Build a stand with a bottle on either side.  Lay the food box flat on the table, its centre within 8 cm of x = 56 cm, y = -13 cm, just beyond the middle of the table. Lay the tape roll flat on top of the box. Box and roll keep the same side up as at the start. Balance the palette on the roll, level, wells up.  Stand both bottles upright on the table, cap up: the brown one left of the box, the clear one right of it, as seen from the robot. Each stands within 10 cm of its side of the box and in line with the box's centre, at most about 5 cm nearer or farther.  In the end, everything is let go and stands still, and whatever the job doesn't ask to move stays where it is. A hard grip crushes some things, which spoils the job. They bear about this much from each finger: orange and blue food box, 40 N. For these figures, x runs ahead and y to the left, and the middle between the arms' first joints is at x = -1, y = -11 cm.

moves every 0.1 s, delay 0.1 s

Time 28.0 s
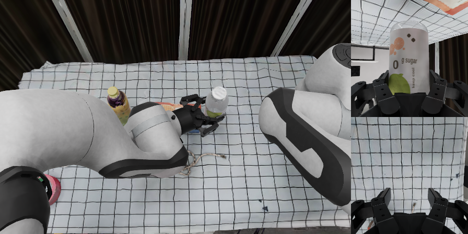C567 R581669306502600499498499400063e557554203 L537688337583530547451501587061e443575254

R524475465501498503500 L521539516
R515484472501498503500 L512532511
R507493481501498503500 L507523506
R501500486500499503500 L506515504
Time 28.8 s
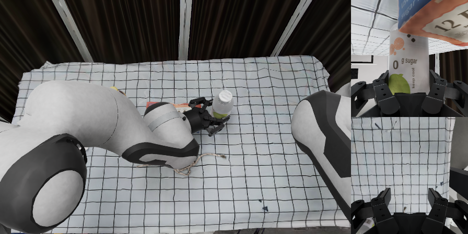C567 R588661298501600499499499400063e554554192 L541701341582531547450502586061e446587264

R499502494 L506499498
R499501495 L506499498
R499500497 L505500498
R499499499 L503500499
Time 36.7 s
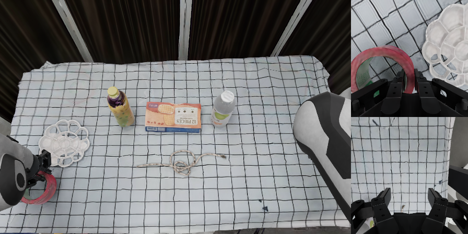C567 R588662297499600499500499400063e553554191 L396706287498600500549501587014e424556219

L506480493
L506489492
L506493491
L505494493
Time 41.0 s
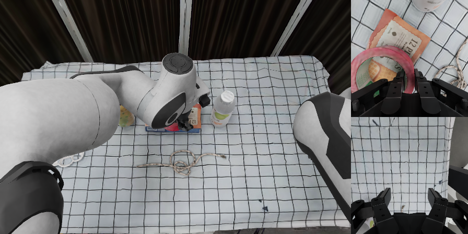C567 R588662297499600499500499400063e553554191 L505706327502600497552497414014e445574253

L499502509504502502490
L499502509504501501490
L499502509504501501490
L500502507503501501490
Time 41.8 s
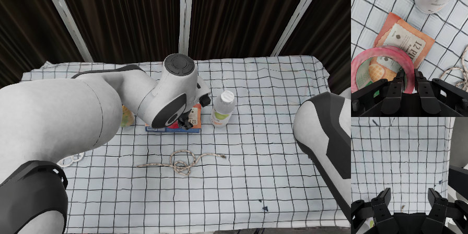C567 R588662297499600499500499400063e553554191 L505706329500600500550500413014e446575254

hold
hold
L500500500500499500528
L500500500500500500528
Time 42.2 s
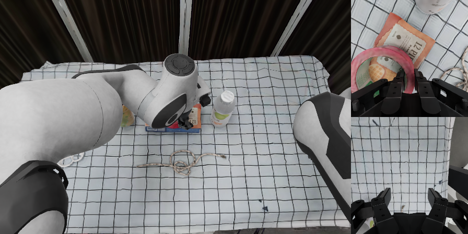C567 R588662297499600499500499400063e553554191 L505706329500600500550500414015e446575254

L500500500500500500528
L499500499500500500518
L499490499499500500509
L499479499
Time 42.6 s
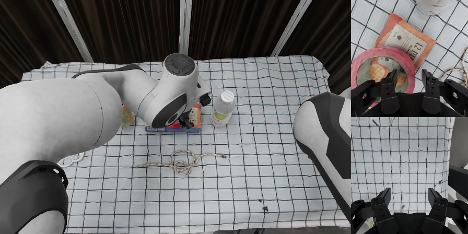C567 R588662297499600499500499400063e553554191 L505706330500600501551500414042e446574253

L498458498
L496440494
L476439481498502500500
L455446469498503500500
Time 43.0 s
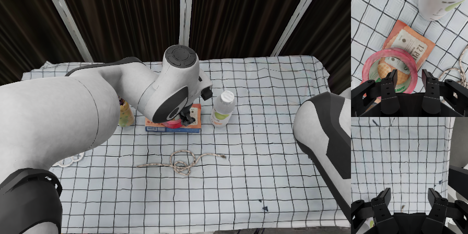C567 R588662297499600499500499400063e553554191 L505695332500600502551502414042e444570248

L430465456497505500500
L413481445497505501500
L405491440497506501500
L405495440499506500500
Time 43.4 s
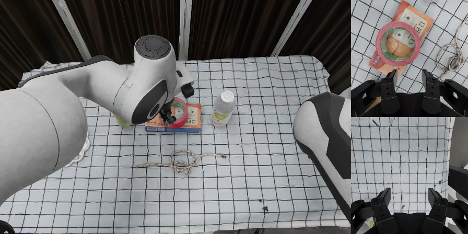C567 R588662297499600499500499400063e553554191 L484687323500600500548500412042e440562234

L405500451500506500490
L405503461501506500490
L406510477501506499493
L409515489500507498500
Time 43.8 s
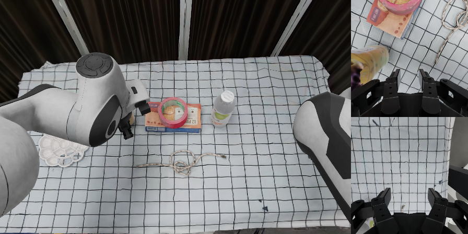C567 R588662297499600499500499400063e553554191 L455688314498600500543501410032e436557223

L413522503500507498500
L417527513500507498500
L422532524499507498500
L425537533499507498500
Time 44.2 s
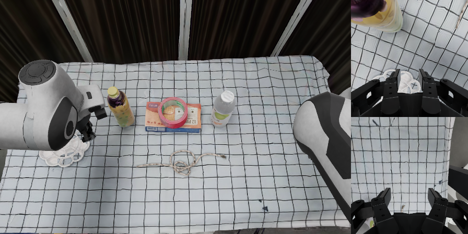C567 R588662297499600499500499400063e553554191 L428693317499600501539502408032e430558226

L429539542499508499500
L432541547499508499500
L442538545498507499500
L450535542498506498500
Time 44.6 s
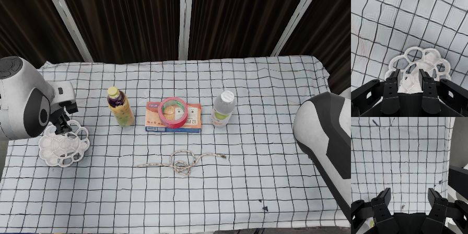C567 R588662297499600499500499400063e553554191 L406703328499600501534502406032e421565239

L464527533499505498500
L474520525499505498500
L486512514499504499500
L494505507499503499500
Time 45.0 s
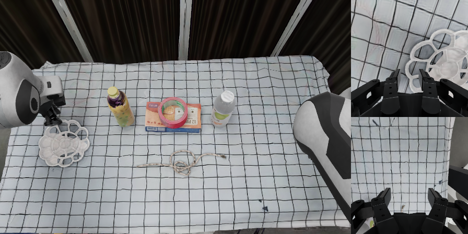C567 R588662297499600499500499400063e553554191 L396710337500600502531502405032e415571249

L498501502498502499500
L500499499498502499500
L500499498498502499500
L501500497498502499500
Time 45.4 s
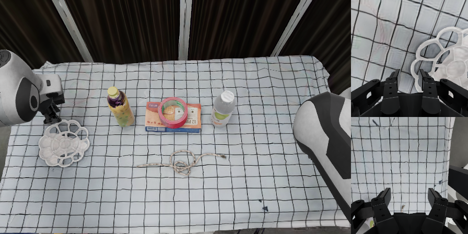C567 R588662297499600499500499400063e553554191 L395710338499600502531502405032e415573250

L501500497
L501500498
hold
hold
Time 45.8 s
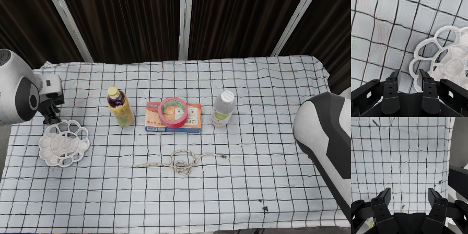C567 R588662297499600499500499400063e553554191 L395710337500600500529500404032e414573250

hold
hold
L500508501500502499500
L501516501500504500500
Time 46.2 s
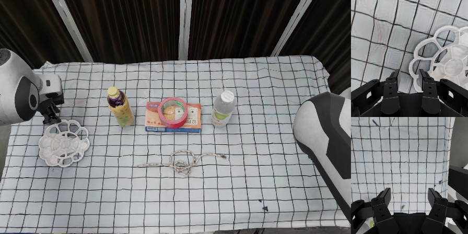C567 R588662297499600499500499400063e553554191 L395710337500600500529500404032e414573251

L501521502500503500500
L500523503
L499520504
L499517505
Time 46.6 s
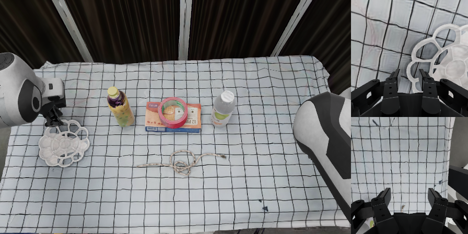C567 R588662297499600499500499400063e553554191 L396716336501600498527498404032e413575253

L498511505
L498506505
L497502505503501501500
L497501505503501502500
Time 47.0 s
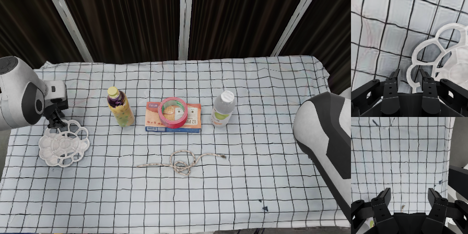C567 R588662297499600499500499400063e553554191 L396719337502600498526498404032e412577254

L498500503502500501467
L498501501501500501467
L499501499500500501472
L499501499500500501481
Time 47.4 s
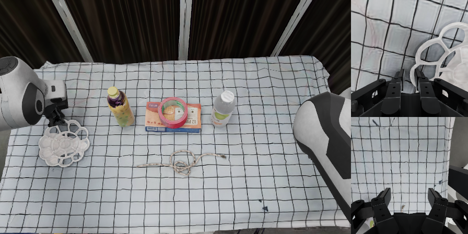C567 R588662297499600499500499400063e553554191 L395719338501600500526500403008e412577254

L500500499500500500491
L501500499500499500494
L501492498500499500494
L501484498500499500494
L501472498
L501461498
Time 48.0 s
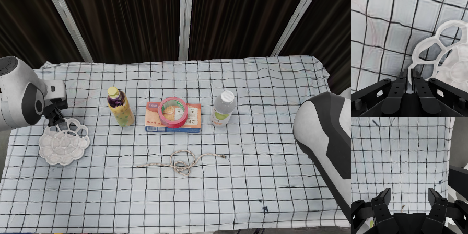C567 R588662297499600499500499400063e553554191 L395717338500600501525501403006e413576254

L502460496
L504464493
L505475492
L507485490498499498494
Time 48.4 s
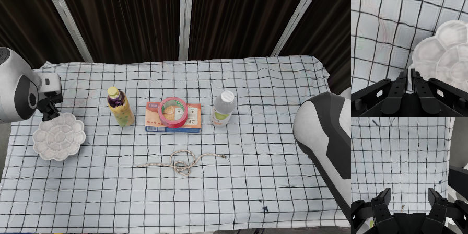C567 R588662297499600499500499400063e553554191 L393708340498600502525503403006e414573251

L508491490497499498494
L508494490497499497494
L507494491498499498494
L507493492498499498494
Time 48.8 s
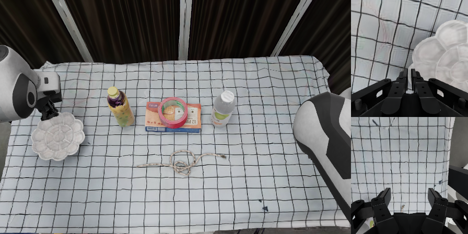C567 R588662297499600499500499400063e553554191 L394708339498600501525502403006e415572249

L506493494
L505494496
L503496498
L501498499
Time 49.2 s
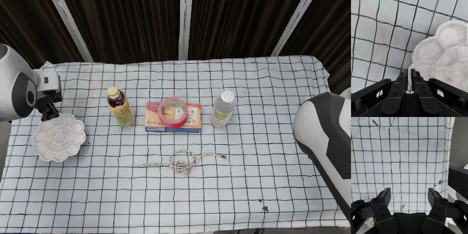C567 R588662297499600499500499400063e553554191 L395706338500600500526500404006e415571248

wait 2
L499502500
L499502501
L499501501
L499501501
L499501501
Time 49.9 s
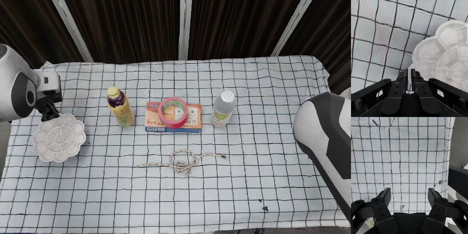C567 R588662297499600499500499400063e553554191 L396706337500600500526500403006e416571248

L499501501
L499501501
L504498493500493500494
L510495485500487500494
L523488468500473500494
L534481454501463501494
L544474443501455502494
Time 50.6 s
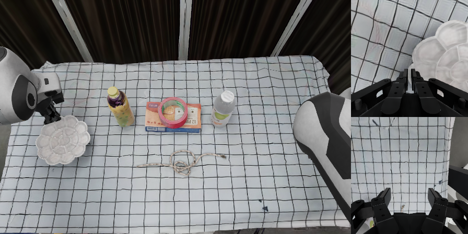C567 R588662297499600499500499400063e553554191 L400705332502600498545498411006e418568243

L550470436502450502494
L554468434502449502494
L555469435503449502494
L558471438503450503494
